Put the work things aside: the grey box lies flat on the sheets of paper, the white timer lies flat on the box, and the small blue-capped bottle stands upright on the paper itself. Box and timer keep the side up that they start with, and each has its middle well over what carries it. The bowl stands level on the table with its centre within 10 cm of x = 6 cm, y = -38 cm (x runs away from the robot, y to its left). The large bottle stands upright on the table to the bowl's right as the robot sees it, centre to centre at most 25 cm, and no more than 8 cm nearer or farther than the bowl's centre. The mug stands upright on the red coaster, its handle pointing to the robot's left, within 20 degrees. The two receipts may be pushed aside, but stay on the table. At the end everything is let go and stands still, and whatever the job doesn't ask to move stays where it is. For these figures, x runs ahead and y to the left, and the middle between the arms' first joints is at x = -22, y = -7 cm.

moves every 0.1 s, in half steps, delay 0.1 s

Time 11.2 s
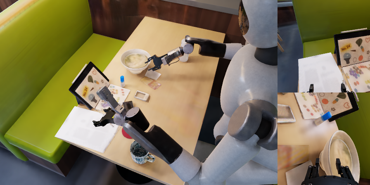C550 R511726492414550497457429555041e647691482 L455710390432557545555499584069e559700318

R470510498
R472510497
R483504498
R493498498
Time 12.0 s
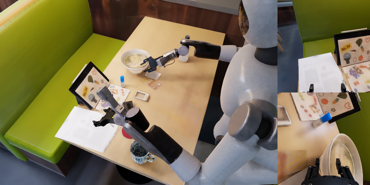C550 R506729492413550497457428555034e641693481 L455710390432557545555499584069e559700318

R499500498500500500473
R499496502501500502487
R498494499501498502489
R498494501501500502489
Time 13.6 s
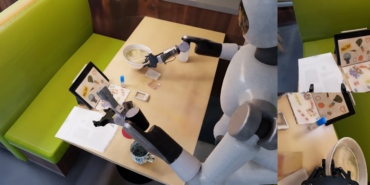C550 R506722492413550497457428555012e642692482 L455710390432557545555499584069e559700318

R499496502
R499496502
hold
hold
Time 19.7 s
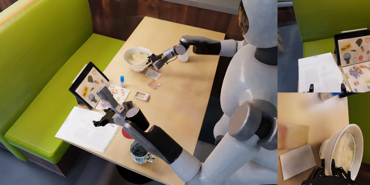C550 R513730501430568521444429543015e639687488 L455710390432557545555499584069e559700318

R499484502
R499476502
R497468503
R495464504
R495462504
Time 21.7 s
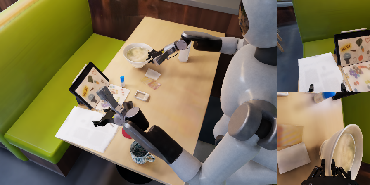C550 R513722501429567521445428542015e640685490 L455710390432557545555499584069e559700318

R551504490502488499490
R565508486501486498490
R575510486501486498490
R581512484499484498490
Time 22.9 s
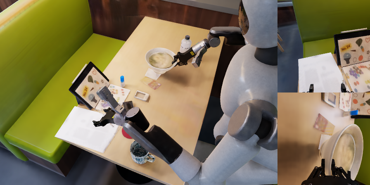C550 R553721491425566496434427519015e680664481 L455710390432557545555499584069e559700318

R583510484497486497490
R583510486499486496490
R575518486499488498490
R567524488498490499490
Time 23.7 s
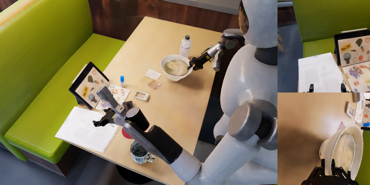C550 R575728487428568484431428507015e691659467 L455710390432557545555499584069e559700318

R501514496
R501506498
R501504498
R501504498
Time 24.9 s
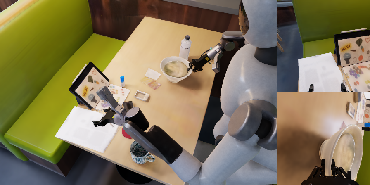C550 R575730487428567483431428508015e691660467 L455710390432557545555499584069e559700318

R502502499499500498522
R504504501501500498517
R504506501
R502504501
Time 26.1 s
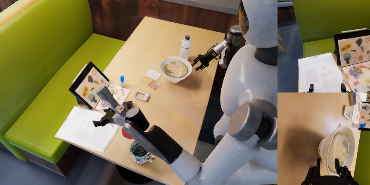C550 R583719486428567483431428509035e696654459 L455710390432557545555499584069e559700318

R522438506e508514454
R509452510
R504474505
R502494501e500508492
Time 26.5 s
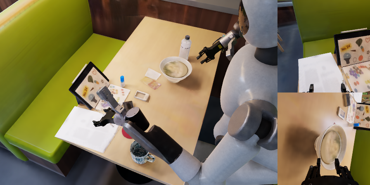C550 R587708487428567483431428509035e698653452 L455710390432557545555499584069e559700318

Re498512492
R498496499
hold
hold
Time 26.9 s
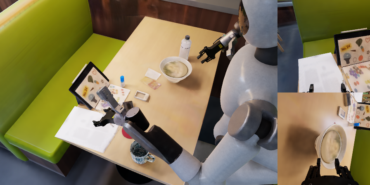C550 R588708487428568483431429509035e698654451 L455710390432557545555499584069e559700318

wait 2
L507504519502506501476
L514508538503510503476
L524522564503518503485
L532528589505526505500
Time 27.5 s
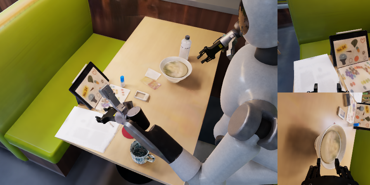C550 R587708486428567483431428509035e698654451 L457711396433555550559498581048e559700318

L539530605508532508500
L544532615508534508500
L545536618508534508500
L544532623510536508500
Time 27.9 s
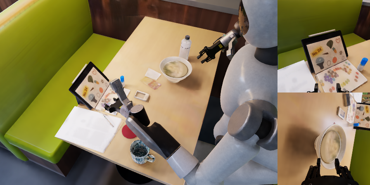C550 R587708486428567483431428509035e698654451 L466717419444547568576497564046e557699319

L546534622508536508500
L544532623508534508500
L541528611508530506500
L535524596508526506500
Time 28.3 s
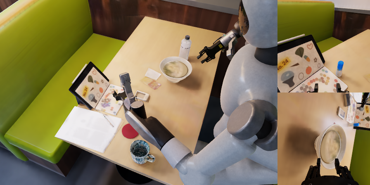C550 R587708486428567483431428509035e698654451 L475723444461539584590498543046e551697328

L525516570505520505500
L518512551503514503500
L507504527501508502500
L503502510
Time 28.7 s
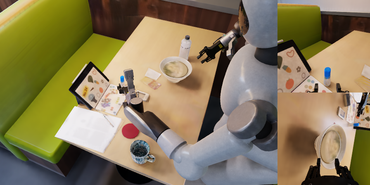C550 R587708486428567483431428509035e698654451 L480726457471534589595500531046e548695336

hold
hold
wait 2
L496506518
L491512536
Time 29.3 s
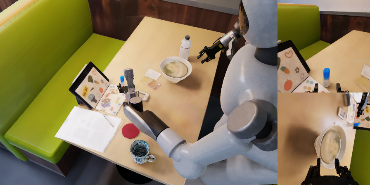C550 R587708486428567483431428509035e698654451 L480727458472535590595500530046e547695338

L486512554
L482514563
L486512554
L490510540
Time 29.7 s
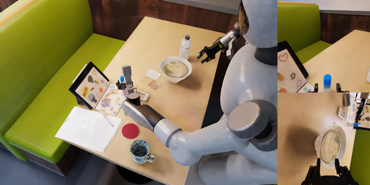C550 R587708486428567483431428509035e698654451 L477730468472535590595500530046e544691349

L490510532
L491508529
L495502518e486480518
L498500507e490490501
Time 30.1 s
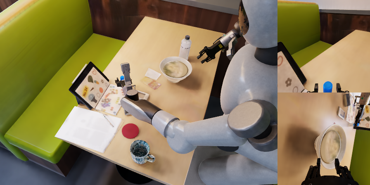C550 R587708486428567483431428509035e698654451 L475732475472534590595499530046e543686358

L497500497
L496502495
hold
hold
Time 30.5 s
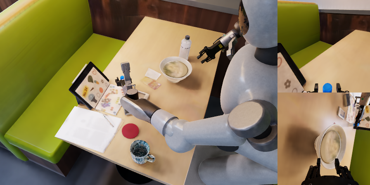C550 R587708486428567483431428509035e698654451 L475732475472535590596500530046e541685358

hold
L499500498500498500460
L500500500500498500460
L501500502502500499466
L500498500500500500479
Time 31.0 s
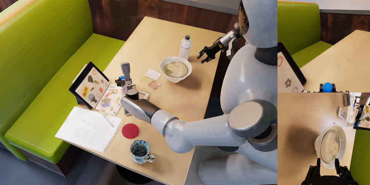C550 R587708486428567483431428509035e698654451 L475732475472534590595500530021e542685358

L500500500500500500479
L500498500501500502479
L500484500
L500462500
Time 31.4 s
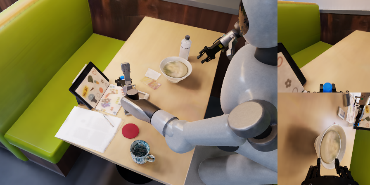C550 R587708486428567483431428509035e698654451 L475732475472534589595500530021e541685357

L498454501
L498456499
L498474501
L498490501e492496492
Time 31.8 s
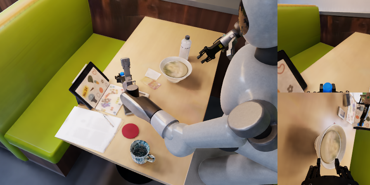C550 R587708486428567483431428509035e698654451 L475724475472535589595500530021e541686354

Le492496494
L498498499
L498496499
L498496499
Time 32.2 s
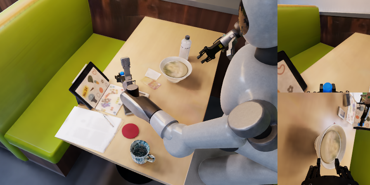C550 R587708486428567483431428509035e698654451 L475724475472534589595500530021e540686353

hold
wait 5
L491500484500498500490
L480500466500496500490
L464506435499492498490
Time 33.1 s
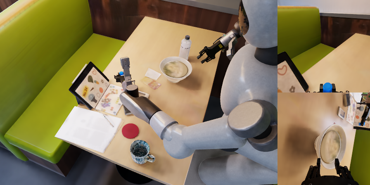C550 R587708486428567483431428509035e698654451 L473723473471534589595501531021e539686351

L454506415499490498490
L445506399499490498490
L441504392500488500490
L438506386498486501490
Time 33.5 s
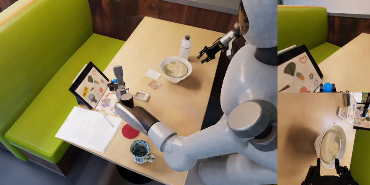C550 R587708486428567483431428509035e698654451 L464723456465534588593500537021e539688340

L440508388498488499490
L440504388499488498490
L438504388500488500490
L438504388500488500490
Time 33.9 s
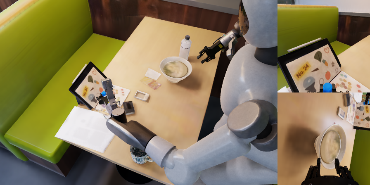C550 R587708486428567483431428509035e698654451 L451723433458534584589500545021e538688327

L438506386500486500490
L444512395498488501490
L449518406498490499490
L467532441499492498490
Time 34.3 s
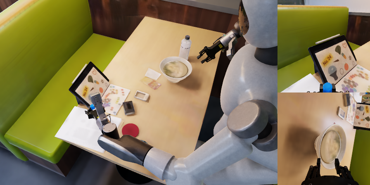C550 R587708486428567483431428509035e698654451 L440724412451534581586500552021e538686319

L484542471
L498540494
L502532501
L503516503
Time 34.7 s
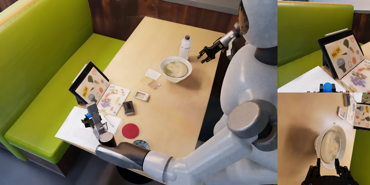C550 R587708486428567483431428509035e698654451 L436730406449534579584500554021e538686319

L502508501
L502506501
L502506501
L502506501
L502506501
L502504499
L502504499
L502504499
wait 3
L500502500500500500521
L500502500500500500521
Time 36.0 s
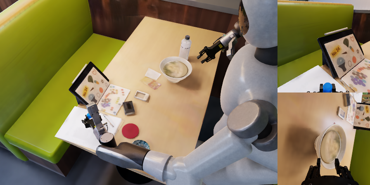C550 R587708486428567483431428509035e698654451 L437732406449534579584500554023e538686320

L500500500500500500517
L498494501
L498492501
L498494501
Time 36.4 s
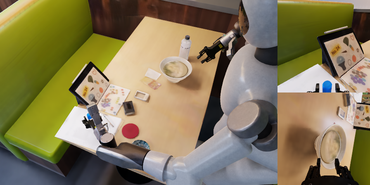C550 R587708486428567483431428509035e698654451 L437732406449534579584500554041e538686320

L498496499
hold
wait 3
L503480495500500500528
L507462488500500500528
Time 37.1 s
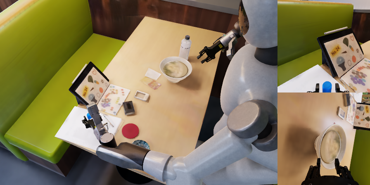C550 R587708486428567483431428509035e698654451 L437731406449534579584500554045e538686318

L519442485498502499518
L531430483495504497500
L565436503484510494500
L597452521472518489500
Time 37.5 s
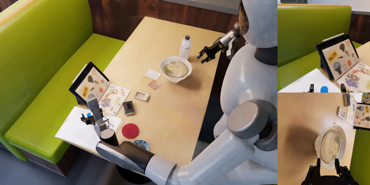C550 R587708486428567483431428509035e698654451 L442719404452538579585500552068e540685310

L616494537470522489500
L616534539468522490500
L618560538467522486500
L614558537472520487500
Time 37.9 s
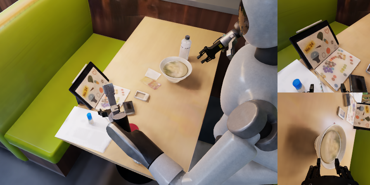C550 R587708486428567483431428509035e698654451 L465721410467560573592502539068e540683305

L604546538476518490500
L595536536478518489500
L569520527483514492500
L549510520489508497500
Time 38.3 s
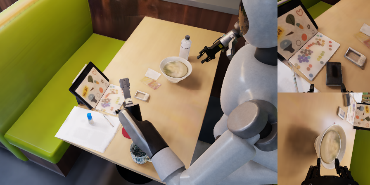C550 R587708486428567483431428509035e698654451 L485730416482574564596500528068e539683308

L524504512496504499500
L510502508
hold
hold
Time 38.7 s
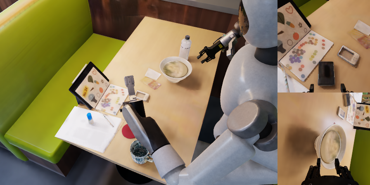C550 R587708486428567483431428509035e698654451 L489731418484576563597500525068e538684309

hold
L497516513
L495530526
L494542537
L491548544
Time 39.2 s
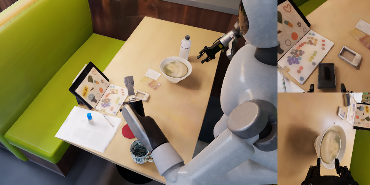C550 R587708486428567483431428509035e698654451 L488735421484576563597500525068e538685313

L492540538
L495530528
L494526522
L496524522
